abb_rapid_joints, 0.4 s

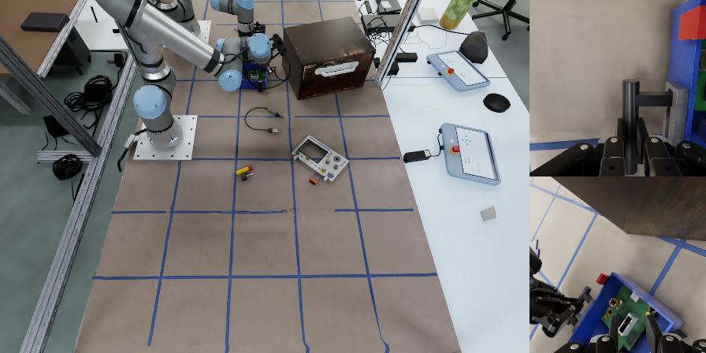R joints 89 -88 128 -134 -50 -28, 436 -70 158, 4 64 -77, 50 -68 -54, 28. L joints -110 -98 -130 -42 90 -17, 350 106 47, -1 -1 -100, -6 -100 1, 14. Camera 436 -1136 1006, 0 49 -87, 100 -1 0
T_ROB_R: MoveAbsJ [89.3,-87.6,127.5,-134.1,-49.5,-28.4], vmax, fine, tool0;
T_ROB_R: g_MoveTo 28.0;
T_ROB_L: MoveAbsJ [-110.1,-98.4,-130.0,-41.9,90.3,-16.7], vmax, fine, tool0;
T_ROB_L: g_MoveTo 13.7;

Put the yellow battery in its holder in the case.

T_ROB_R: MoveAbsJ [84.9,-88.3,128.3,-133.5,-50.8,-20.7], vmax, fine, tool0;
T_ROB_L: g_MoveTo 0.0;
